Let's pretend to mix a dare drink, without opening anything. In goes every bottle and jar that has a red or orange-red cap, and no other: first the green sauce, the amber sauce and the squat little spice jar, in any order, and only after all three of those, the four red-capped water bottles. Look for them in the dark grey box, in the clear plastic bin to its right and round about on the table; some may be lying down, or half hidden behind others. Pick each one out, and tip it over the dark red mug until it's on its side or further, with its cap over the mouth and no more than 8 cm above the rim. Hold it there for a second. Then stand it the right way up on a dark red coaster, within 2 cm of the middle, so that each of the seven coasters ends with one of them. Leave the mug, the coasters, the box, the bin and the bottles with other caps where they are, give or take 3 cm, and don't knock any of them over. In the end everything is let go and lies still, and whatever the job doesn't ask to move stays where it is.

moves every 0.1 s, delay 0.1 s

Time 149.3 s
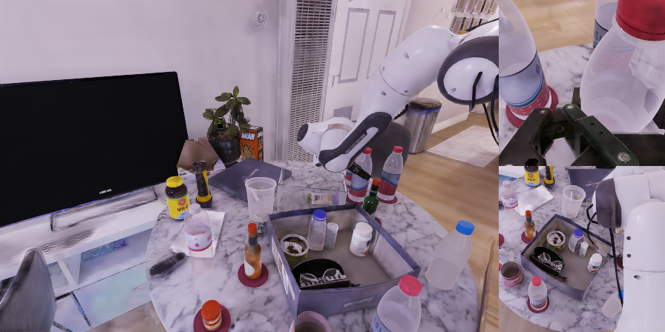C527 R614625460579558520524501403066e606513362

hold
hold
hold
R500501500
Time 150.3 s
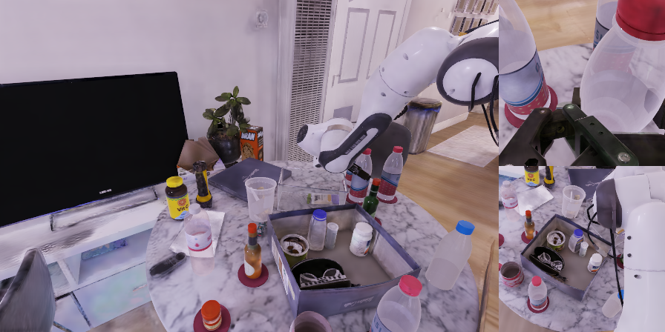C527 R614625460580557520525500403070e606514363

R499502500500500500515
R499503500500500501506
R500504499
R500504499
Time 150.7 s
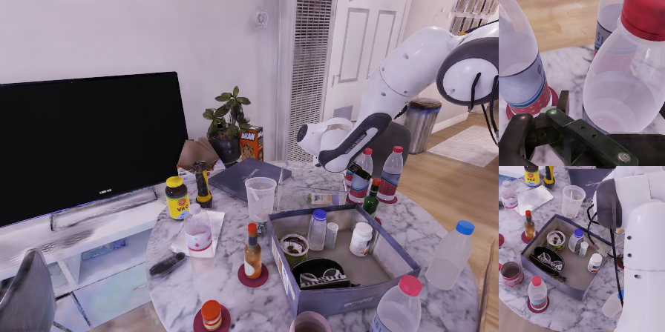C527 R614625460580557520525500403088e606514363

R500504499
R499503499
R499502500
R499502500
hold
R495497496499501500500
R492493491498502500500
R480484487498502500500
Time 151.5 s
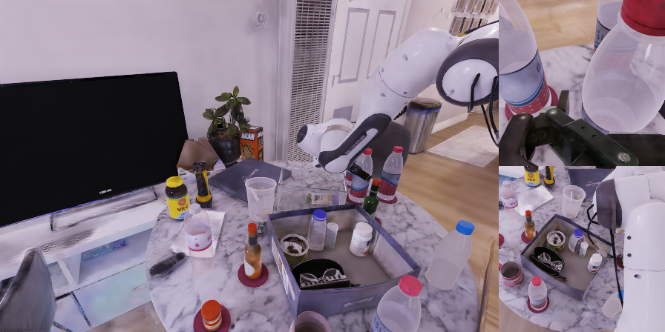C527 R613626460580557520525500403088e606514363

R470476484497502500500
R459463482497502499500
R452453481497501499500
R459445483
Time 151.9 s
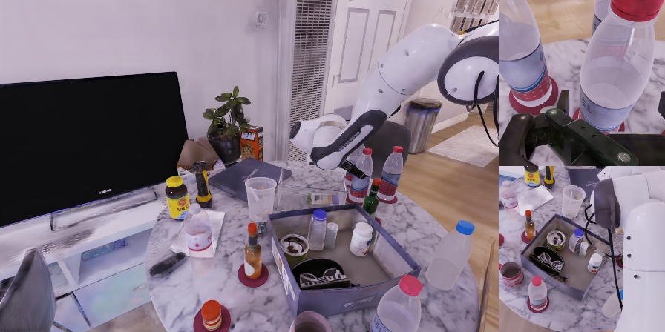C527 R605621458579558519524498403088e605513361

R469441486
R483448489
R492456491
R496469495500501500500
